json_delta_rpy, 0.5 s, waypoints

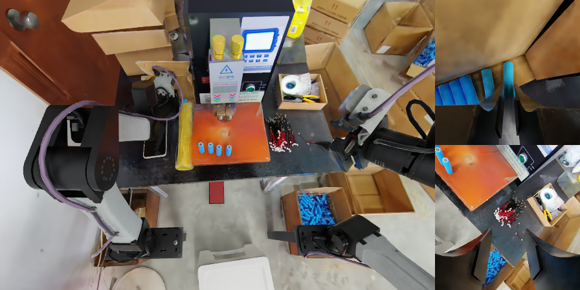R 207 -164 276, 68 52 -52, 72 -60 34, 49. L 453 194 23, 78 -39 -49, -34 -92 18, 13. Camera 28 70 642, 40 -1 -92, -2 -100 1

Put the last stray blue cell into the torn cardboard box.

{"right": {"position": {"x": -0.2, "y": -0.1, "z": 0.1}}, "left": {"position": {"x": 1.6, "y": 0.7, "z": 1.3}, "rotation": {"roll": 0.4, "pitch": 0.0, "yaw": -0.2}, "grip": 0.00}}
